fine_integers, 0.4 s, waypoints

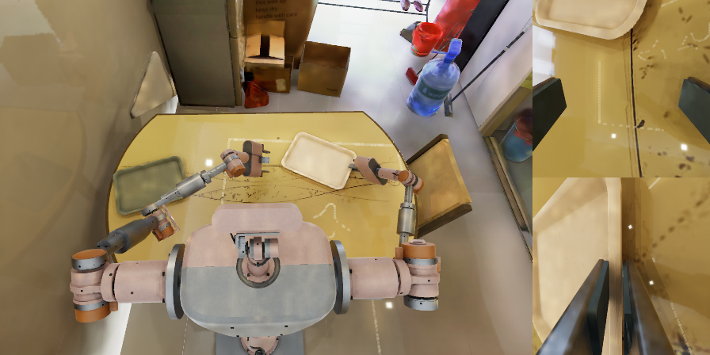R 608 -433 20, 60 42 -67, -34 -63 -70, 8. L 613 -42 61, 40 -52 -76, -87 5 -49, 78. Camera -193 -1 1250, 52 -3 -85, -2 -100 2
60849,-43293,2003,-22851,7429,-6373,785,61312,-4165,6134,18533,-22686,10867,7800

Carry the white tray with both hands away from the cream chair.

60860,-43306,2006,-22844,7447,-6382,0,60216,-12963,5822,13055,-26281,13532,7800
